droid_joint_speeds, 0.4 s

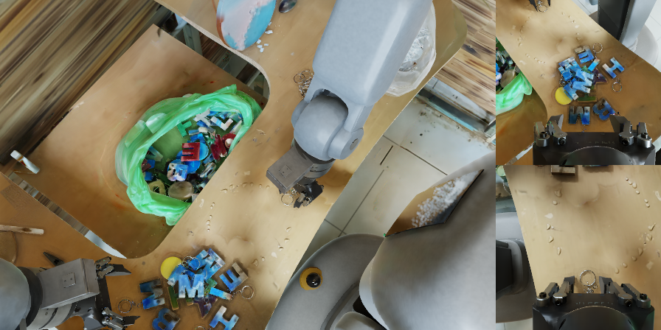R joints -127 -79 66 122 104 -26 13, 278 -24 12, 2 14 -99, 99 -12 1, 36. L joints 120 20 -77 -101 -24 -11 77, 356 300 134, -20 -28 -94, -83 55 1, 70. Camera 173 226 949, 21 -25 -94, -76 -65 0

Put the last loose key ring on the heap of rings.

[0.00, 0.00, 0.00, -0.01, 0.00, 0.00, 0.00, 1.00, 0.00, 0.00, 0.00, 0.00, 0.00, 0.00, 0.00, 0.32]
